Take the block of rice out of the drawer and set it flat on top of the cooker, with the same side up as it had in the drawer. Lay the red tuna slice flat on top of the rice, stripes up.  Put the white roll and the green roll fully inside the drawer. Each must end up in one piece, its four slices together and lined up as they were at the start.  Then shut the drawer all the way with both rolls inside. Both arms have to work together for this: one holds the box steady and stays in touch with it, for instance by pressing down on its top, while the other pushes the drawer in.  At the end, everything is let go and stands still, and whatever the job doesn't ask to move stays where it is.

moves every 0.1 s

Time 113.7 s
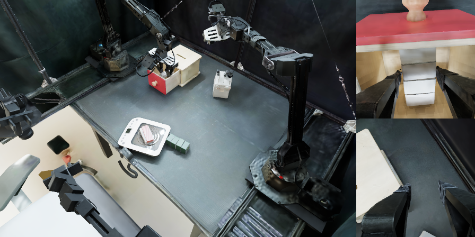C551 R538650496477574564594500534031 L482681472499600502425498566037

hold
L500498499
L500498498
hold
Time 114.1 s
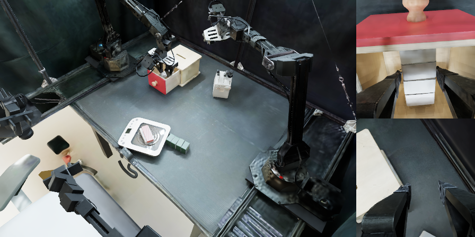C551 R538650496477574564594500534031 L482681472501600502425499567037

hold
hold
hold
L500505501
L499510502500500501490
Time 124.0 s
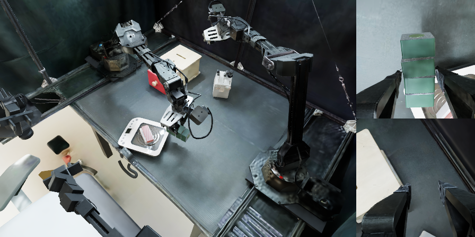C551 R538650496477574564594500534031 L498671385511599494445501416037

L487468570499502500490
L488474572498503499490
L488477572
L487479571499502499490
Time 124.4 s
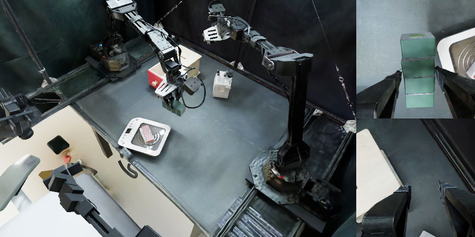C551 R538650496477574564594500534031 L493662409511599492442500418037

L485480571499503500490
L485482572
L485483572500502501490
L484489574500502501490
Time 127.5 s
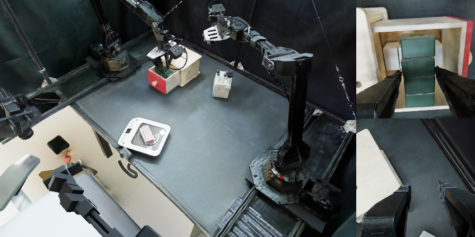C551 R538650496477574564594500534031 L482673469509599492433500425037

L501515498
L501508497
L501503498499501499490
L499501498
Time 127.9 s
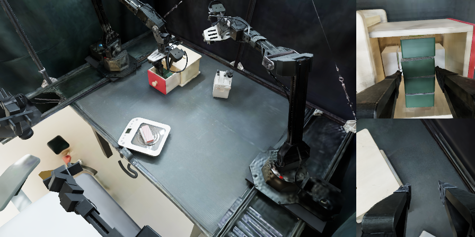C551 R538650496477574564594500534031 L482675469510599492433500426037

L499501498
L500500498500501499514
L500500498500501499507
hold
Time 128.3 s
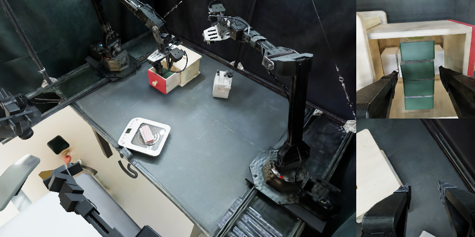C551 R538650496477574564594500534031 L482676469510599491433501426045

hold
hold
hold
hold
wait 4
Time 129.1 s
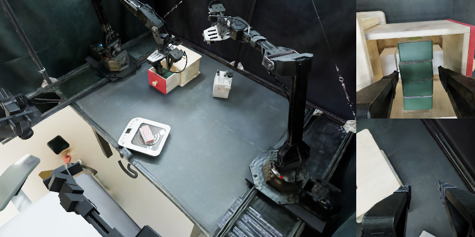C551 R538650496477574564594500534031 L482676468510599492432501426044

R500500500499500500468 L501486499
R500500500499500500468 L503472498
R490505502499499500482 L491468480507501499500
R480511504499497500500 L476472464514501499500
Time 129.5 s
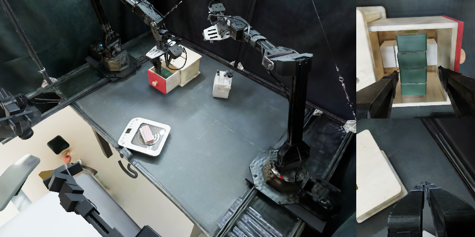C551 R537650496477574564594500534000 L479669466509600497434504425044

R465522504498495499500 L460491450521504495460
R453528503497493498500 L455507448526504492460
R448529502497492498500 L469527465526502487470
R449528502497492499500 L485538482524501483490
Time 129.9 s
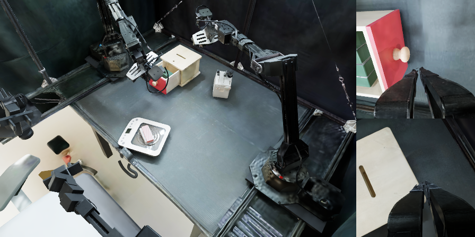C551 R523657498473575560591499541000 L464674451518595525434531431000

R465528500497495499500 L500532493516500484500
R479528498497497499500 L504524497511501488500
R490524499 L506512499505500493500
R495519500 L505504500502499496500
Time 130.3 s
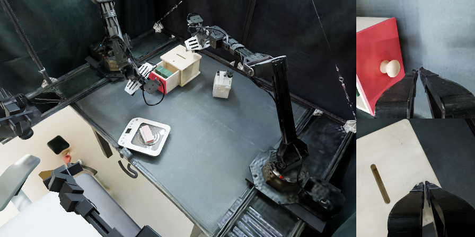C551 R517665498472577557590500544000 L464681449530588536439547436000

R496515500 L503501501
R496517498 L502500501
R497518497 L502500501
R497518497 L502501502
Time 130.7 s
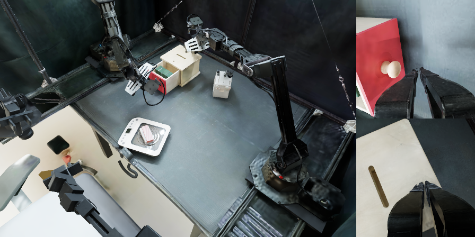C551 R516667499472576558590500544000 L465681449530588536440547435000

R497515497 L502500501
R498513497
R498510497
R498510496
R497510496
R498510496
R499509497
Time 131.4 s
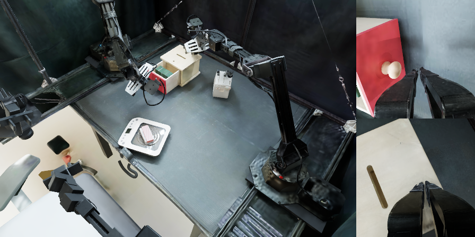C551 R516668499472576558590500544000 L465682449531588536440548435000

R498508497
R499509497
R498508497
R498508497
R498508497
R499508498
R499508498
R498508497
R499507498
R499508497
R499507498
R499508497
R499508497
R498508497
R498508497 L503500505
R498507497 L505500510
R498507497 L508500514
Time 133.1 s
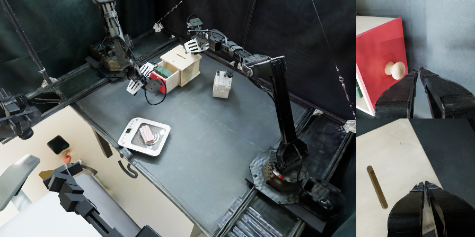C551 R516668499472576558590500544000 L466682451530588537441548435000

R499507498 L509499516
R498507497 L513499520
R499507498 L517499523
R498507497 L521499526
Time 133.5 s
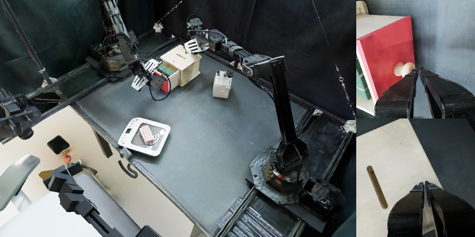C551 R516668499472576558590500544000 L471682457531588537441548435000

R499507498 L523499527
R498507497 L523499527
R499506498 L523499526
R499506498 L521499524
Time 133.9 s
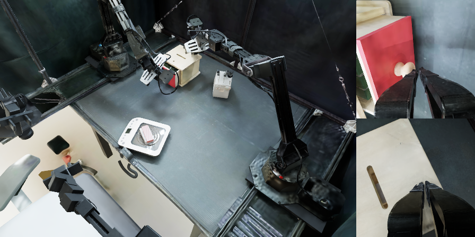C551 R516668499472576558590500544000 L480682467530588537441548435000

R499507498 L520499523
R498507497 L516499518
R498506497 L512499514
R498507497 L509499510
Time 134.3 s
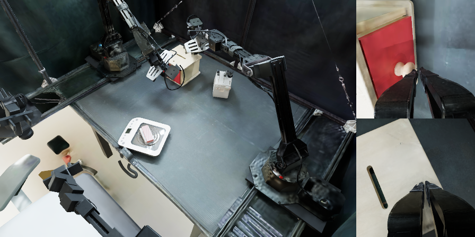C551 R516668499472576558590500544000 L485682473531588537441548435000

R499505498 L508499508
R499507497 L505499505
R498507497 L502499503
R499506498 L501499503
